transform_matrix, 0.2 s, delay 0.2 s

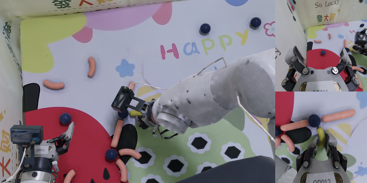R 375 0 19, 24 34 -91, 82 -58 0, 18. L 356 248 183, 95 -14 -26, -15 -99 -2, 126. Camera 116 50 1042, 31 -5 -95, -15 -99 0
right matrix: 0.526 0.815 0.242 0.375 0.740 -0.579 0.342 0.000 0.419 -0.001 -0.908 0.019; gripper: 0.018
left matrix: 0.259 -0.149 0.954 0.356 -0.057 -0.989 -0.139 0.248 0.964 -0.018 -0.265 0.183; gripper: 0.126

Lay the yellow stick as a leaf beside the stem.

right matrix: 0.521 0.818 0.244 0.375 0.741 -0.576 0.346 0.000 0.423 0.000 -0.906 0.016; gripper: 0.029
